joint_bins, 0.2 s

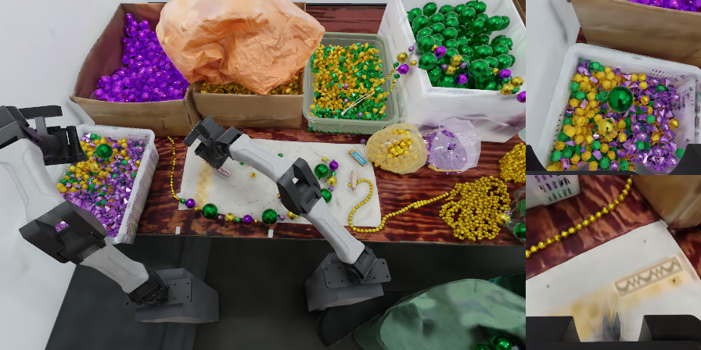R joints 44 148 136 -45 -7 -10, 416 119 37, 30 47 -83, 83 -55 -1, 15. L joints 33 106 112 -66 18 28, 367 503 221, 56 -1 -83, 0 -100 2, 51. Camera -124 -19 958, 46 -3 -89, -10 -100 -2

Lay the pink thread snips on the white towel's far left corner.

128 128 129 128 129 129 0 128 128 128 128 128 128 174
